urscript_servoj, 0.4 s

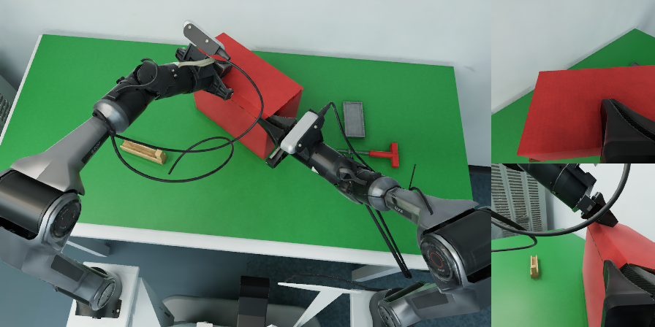R joints 29 97 -37 -32 -54 13, 339 -20 195, 60 80 -8, 80 -59 9, 8. L joints -19 98 -74 -52 22 62, 447 71 219, 63 -54 -55, -66 -75 -2, 0. Camera -30 1 861, 38 2 -93, 7 -100 0
servoj([0.4978, 1.6857, -0.6503, -0.5513, -0.9492, 0.2234]) # right
rq_move(234) # right
servoj([-0.3284, 1.7110, -1.2839, -0.9037, 0.3891, 1.0760]) # left
rq_move(255) # left

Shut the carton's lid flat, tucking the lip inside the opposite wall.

servoj([0.4607, 1.6498, -0.5948, -0.5872, -0.9760, 0.2785]) # right
rq_move(246) # right
servoj([-0.3313, 1.7404, -1.2577, -0.8813, 0.3977, 1.0686]) # left
